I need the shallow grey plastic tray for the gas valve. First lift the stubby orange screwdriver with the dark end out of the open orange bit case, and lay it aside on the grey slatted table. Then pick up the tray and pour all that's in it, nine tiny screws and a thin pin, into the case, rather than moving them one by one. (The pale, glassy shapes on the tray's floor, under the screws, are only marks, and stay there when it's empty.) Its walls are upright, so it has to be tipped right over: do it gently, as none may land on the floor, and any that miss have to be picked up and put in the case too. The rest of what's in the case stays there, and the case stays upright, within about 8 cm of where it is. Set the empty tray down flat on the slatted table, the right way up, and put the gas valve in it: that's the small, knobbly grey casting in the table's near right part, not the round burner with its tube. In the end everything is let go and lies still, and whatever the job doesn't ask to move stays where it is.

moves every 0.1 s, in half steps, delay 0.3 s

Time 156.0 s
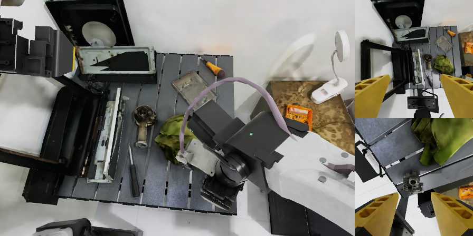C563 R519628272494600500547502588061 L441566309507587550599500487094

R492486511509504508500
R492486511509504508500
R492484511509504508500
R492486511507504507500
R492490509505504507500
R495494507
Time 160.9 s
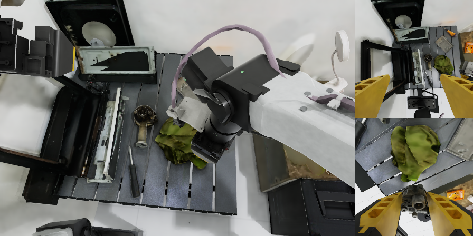C563 R512619296490599507553499585045 L441566309507587550599500487094

R490486583500512500490
R489488600500516500490
R495488578500514500490
R496488581502514500490
R495488586504516501490
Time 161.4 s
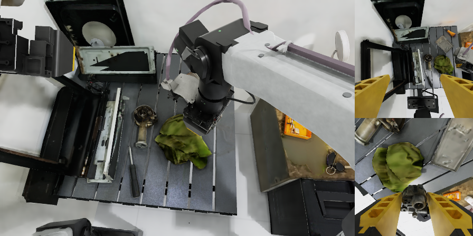C563 R509621312493600504558501581045 L441566309507587550599500487094

R493490602508518503490
R499492579506516503490
R501496577506516501490
R500496583504516501490
R498498595506518503490
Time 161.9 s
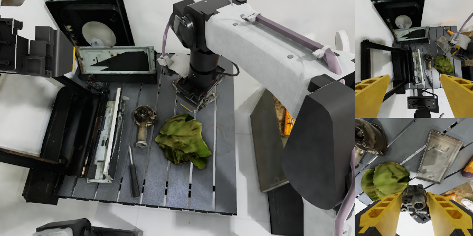C563 R507622327494600504563501578045 L441566309507587550599500487094

R503500578506516503490
R507512556506514503490
R505518539506512501490
R505520529504510501490
R507520530506510501490
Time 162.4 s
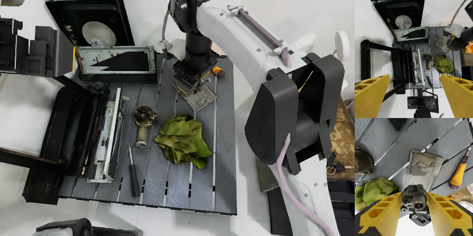C563 R506625340494600504568501574045 L441566309507587550599500487094

R507514530506508503490
R508510526506508503490
R510512522504508501490
R510514522502508500490
R513516518502508500490
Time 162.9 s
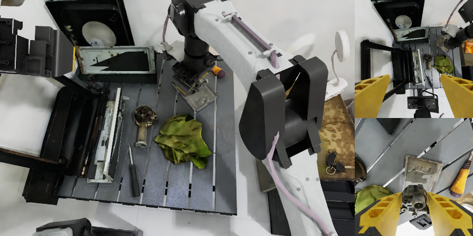C563 R505630342494600504569501573045 L441566309507587550599500487094

R510516522502508500490
R511504520504508501490
R513502517502508500490
R511494516504508501490
R511492516504508501490
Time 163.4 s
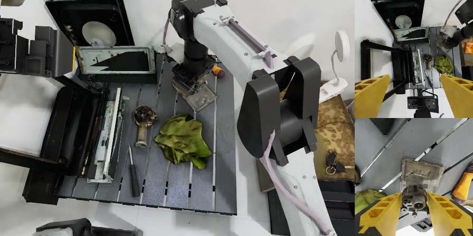C563 R504634343494600504569501572045 L441566309507587550599500487094

R511492516504508501490
R511492516504508501490
R510492514504506501490
R507494509
R501498504
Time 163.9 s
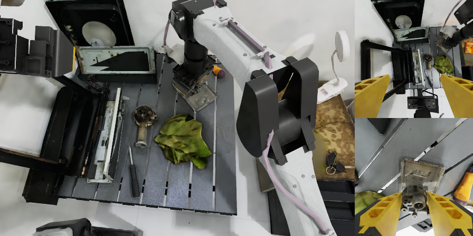C563 R505634344494600504570501571045 L441566309507587550599500487094

hold
hold
hold
hold
R496518497
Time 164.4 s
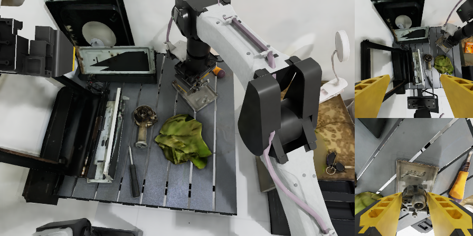C563 R506634345494600506572501570045 L441566309507587550599500487094

R494536497
R497544491
R503538484
R502520490
R502508490
R502504490
R502504490
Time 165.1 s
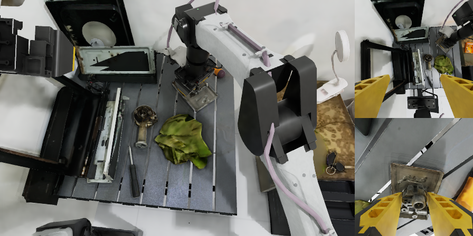C563 R506640346493600506572500569045 L441566309507587550599500487094

R502504490
R502504490
R502504490
R502504490
R502504490498500500514
R502504490498500500513
R501504492496500499512
R498492502
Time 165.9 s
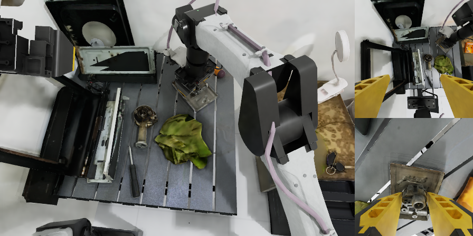C563 R506640346493600507572500569046 L441566309507587550599500487094

R498492502
R497492504
R499482504504500503500
R500470502508500503500
R502444500511500504500
R504420499517500507500
R504378501517500507500
R506350499513500506500
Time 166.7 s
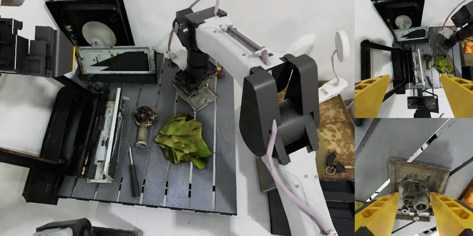C563 R507641344494600505572501569057 L441566309507587550599500487094

R503384505511500506500
R497428518515500507500
R501466508510500504500
R501482504
R504482503
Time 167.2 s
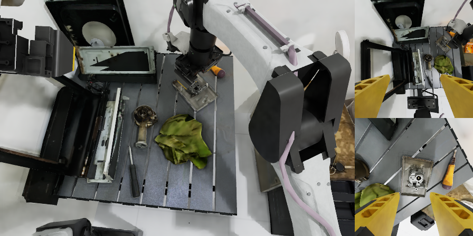C563 R507622344492599511572498569057 L441566309507587550599500487094

R504482503
R502482502
R500486502
R500494502
hold
R500504500
